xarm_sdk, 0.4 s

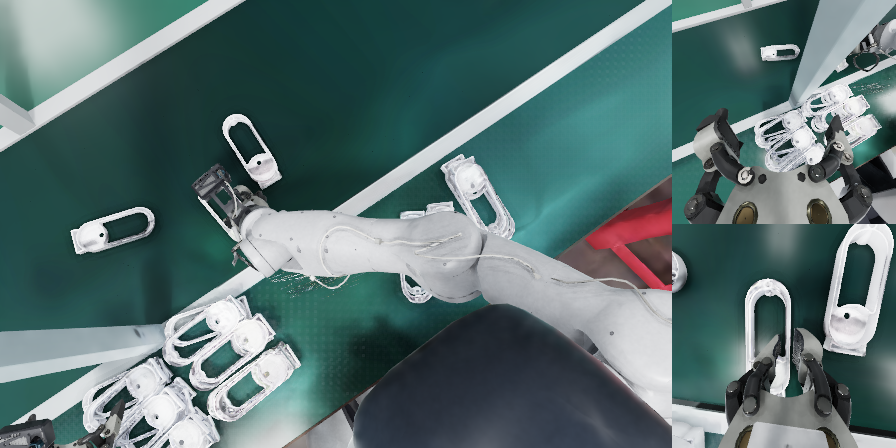R 550 66 16, 62 9 -78, 14 -99 0, 17. L 347 442 243, 74 -33 -59, -38 -92 3, 121. Camera 239 29 1196, 13 -9 -99, -56 -83 0
right.set_servo_cartesian([550.1, 65.7, 15.6, -179.7, -38.6, 7.6])
right.set_gripper_position(119)
left.set_servo_cartesian([347.3, 442.0, 242.9, 176.8, -53.6, -19.9])
left.set_gripper_position(850)

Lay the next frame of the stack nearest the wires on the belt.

right.set_servo_cartesian([549.4, 65.0, 43.4, -179.8, -38.5, 7.7])
right.set_gripper_position(127)
